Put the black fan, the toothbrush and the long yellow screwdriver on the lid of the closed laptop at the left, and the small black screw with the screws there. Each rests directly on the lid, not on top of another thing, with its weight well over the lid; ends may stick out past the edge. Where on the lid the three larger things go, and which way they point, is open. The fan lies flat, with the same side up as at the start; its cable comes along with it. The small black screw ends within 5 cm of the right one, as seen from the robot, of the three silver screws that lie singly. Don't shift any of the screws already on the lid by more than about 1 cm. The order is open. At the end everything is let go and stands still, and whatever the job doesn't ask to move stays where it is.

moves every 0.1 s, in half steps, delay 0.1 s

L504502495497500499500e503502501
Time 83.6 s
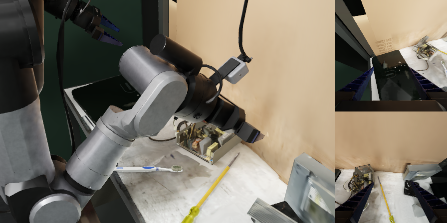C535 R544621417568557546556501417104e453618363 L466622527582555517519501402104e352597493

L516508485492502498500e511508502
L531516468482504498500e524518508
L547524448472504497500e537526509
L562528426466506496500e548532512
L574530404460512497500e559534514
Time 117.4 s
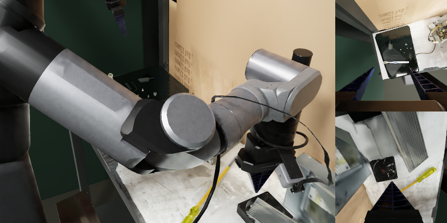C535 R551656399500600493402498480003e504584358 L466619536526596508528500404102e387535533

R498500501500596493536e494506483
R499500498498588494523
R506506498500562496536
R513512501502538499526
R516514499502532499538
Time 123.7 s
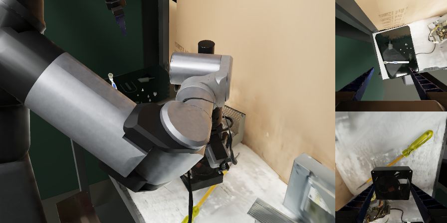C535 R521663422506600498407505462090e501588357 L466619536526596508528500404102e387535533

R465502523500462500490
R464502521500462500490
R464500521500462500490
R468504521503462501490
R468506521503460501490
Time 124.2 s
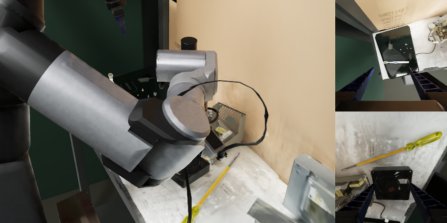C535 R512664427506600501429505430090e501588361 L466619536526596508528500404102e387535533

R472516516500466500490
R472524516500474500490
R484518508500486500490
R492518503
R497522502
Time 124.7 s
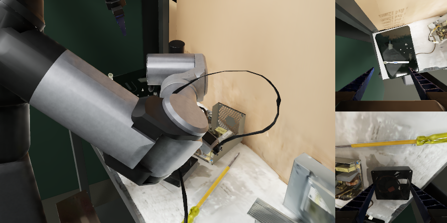C535 R507668430506600502443506418090e501589363 L466619536526596508528500404102e387535533

R496524500
R496520500
R497518499
R496516500
R496516500
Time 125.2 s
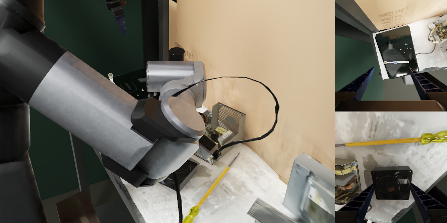C535 R507672430506600502443505418090e500590363 L466619536526596508528500404102e387535533

R496516500
R497512499
R497506499
R497504499
R497504499
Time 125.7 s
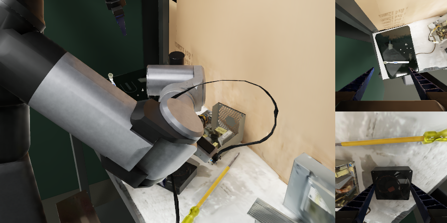C535 R507674430506600502443505418090e499591364 L466619536526596508528500404102e387535533

R497502499
hold
hold
R498502501500500500515
R498500501500500500515
R498500501500500500513
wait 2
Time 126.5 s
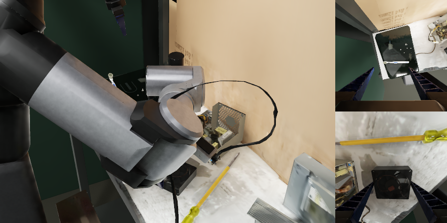C535 R506674431506600502443505418103e500591363 L466619536526596508528500404102e387535533

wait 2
R501452497
R501404494
R512420492503486493500
R511460483503474486500
R507488474502468484492
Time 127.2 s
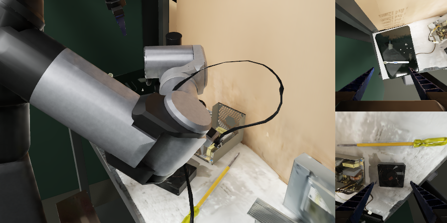C535 R507661428510599503451508413103e502586359 L466619536526596508528500404102e387535533

R504496473502464484492
R503502472502466484489
R505504471504466483493
R504506469502464484491
R504506469502464484494
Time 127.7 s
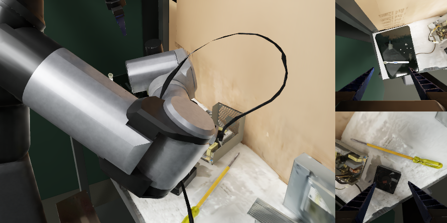C535 R509661422522597510480515403089e502583350 L466619536526596508528500404102e387535533

R505504471502466484491
R503506467502466484494
R504506469502466484492
R503506467502466484494
R504504469502466484491
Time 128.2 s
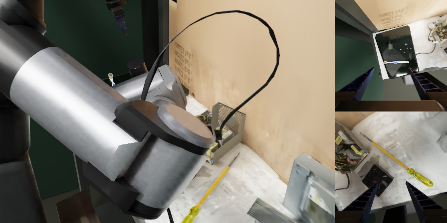C535 R511662415532592521514517403077e500578338 L466619536526596508528500404102e387535533

R502506466502466484494
R503506467502466484491
R502508466502466484494
R504506466502466484491
R503508465500466486494
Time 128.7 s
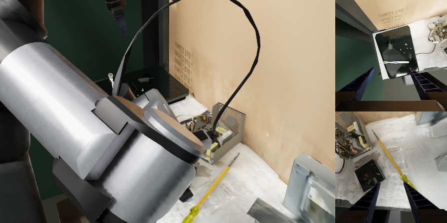C535 R512663407537586535547515413064e495571326 L466619536526596508528500404102e387535533

R504506466499466484491
R504508466501466483494
R505508468500470486492
R504508469500476488494
R505504478501480490500
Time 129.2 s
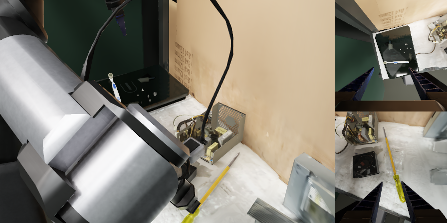C535 R513664401537580547572507431052e491564318 L466619536526596508528500404102e387535533

R502506484500488496500
R503504486500490496494
R505502485501488494494
R505504482500488493500
R506502484500488493500
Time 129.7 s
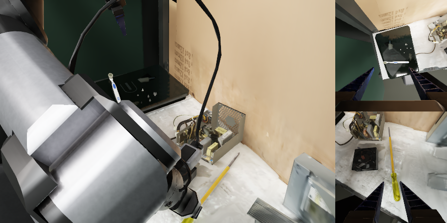C535 R513665397534578553581504442045e488561315 L466619536526596508528500404102e387535533

R505502485500486493500
R507502488500492496500
R506502494
R504498500
R504498500
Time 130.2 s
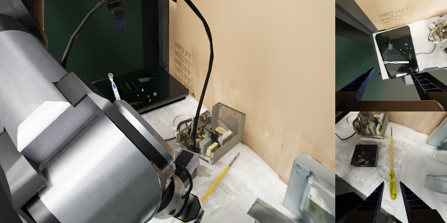C535 R513665395533576556585501447045e487560314 L466619536526596508528500404102e387535533

R504498500
R504498500
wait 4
R500516500
R500534500
R496542498
R498540497
R497528499
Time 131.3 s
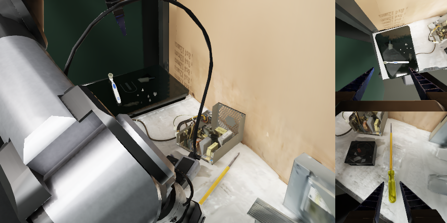C535 R514672395534576555585501448045e486564315 L466619536526596508528500404102e387535533

R497520499
R497510499500502500460
R497504499500502500460
R496502500500502500469
R497500502500500500477
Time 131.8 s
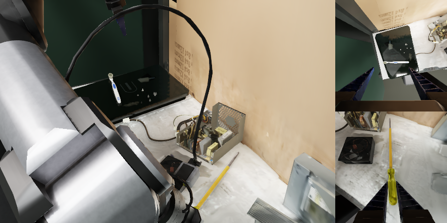C535 R514674395534576555585500447024e486567315 L466619536526596508528500404102e387535533

R497500502501500502477
R496502500501500502477
R498488497
R497476495
R497446495513500491490
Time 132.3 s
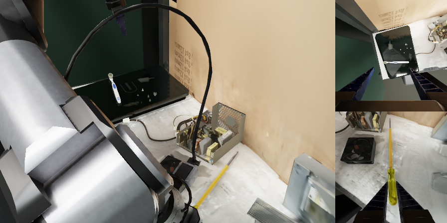C535 R514673394534576555585501447024e485566314 L466619536526596508528500404102e387535533

R498420497527500483490
R493452490515500490490
R496488493
hold
hold
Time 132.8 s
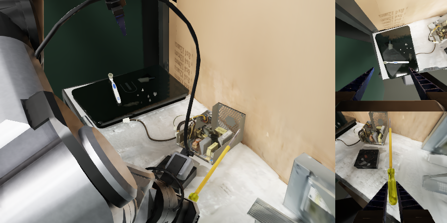C535 R513662394539567563585501447024e477562308 L466619536526596508528500404102e387535533

hold
R486476526513496494490
R469454551523490488490
R457464559517484494490
R464480554506482498490
R467488559502480499490
